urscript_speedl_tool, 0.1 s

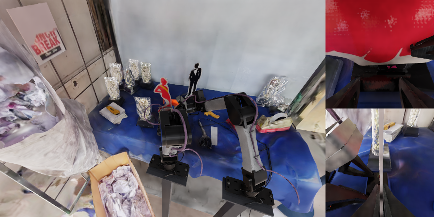R 70 647 696, -94 33 6, 6 -1 100, 3. L 29 694 670, 6 53 85, 100 -1 -6, 50. Camera 765, 0 66 75, 100 0 0

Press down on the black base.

speedl(in_tool([0.010, -0.012, -0.008, 0.10, 0.07, 0.00]), a=5) # right
rq_move(255) # right
speedl(in_tool([0.000, 0.000, 0.000, 0.01, -0.05, 0.02]), a=5) # left
rq_move(113) # left
